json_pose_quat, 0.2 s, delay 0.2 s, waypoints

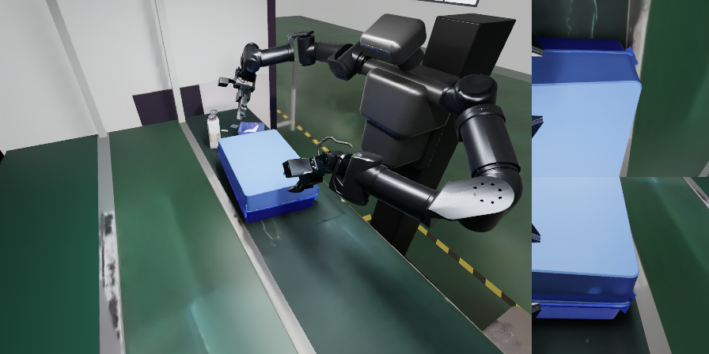R 330 -574 212, 38 58 -72, 0 -77 -63, 49. L 377 -25 215, 28 -64 -71, -13 -76 63, 50. Camera 786 616 801, -35 -72 -60, -90 44 0
{"right": {"position": [0.330, -0.574, 0.212], "rotation": [0.329, -0.924, 0.066, -0.184], "gripper": 0.049}, "left": {"position": [0.377, -0.025, 0.215], "rotation": [0.344, 0.925, -0.014, 0.158], "gripper": 0.050}}

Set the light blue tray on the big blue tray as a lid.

{"done": true}
